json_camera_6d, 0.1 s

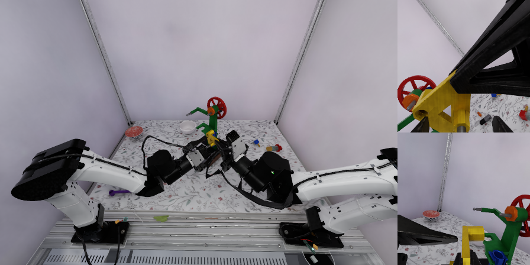R 69 34 507, -60 -61 51, 79 -52 31, 7. L 40 52 539, 79 -52 32, 56 82 -6, 59. Camera 666, -2 -77 -64
{"right": {"position": [0.069, 0.034, 0.507], "rotation": [-0.074, -0.595, -0.800, 0.794, -0.520, 0.313], "gripper": 0.007}, "left": {"position": [0.040, 0.052, 0.539], "rotation": [0.233, -0.233, -0.944, 0.565, 0.823, -0.063], "gripper": 0.059}}

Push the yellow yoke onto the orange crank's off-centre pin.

{"right": {"position": [0.069, 0.034, 0.507], "rotation": [-0.074, -0.595, -0.800, 0.794, -0.520, 0.313], "gripper": 0.000}, "left": {"position": [0.040, 0.051, 0.539], "rotation": [0.233, -0.233, -0.944, 0.568, 0.821, -0.062], "gripper": 0.059}}
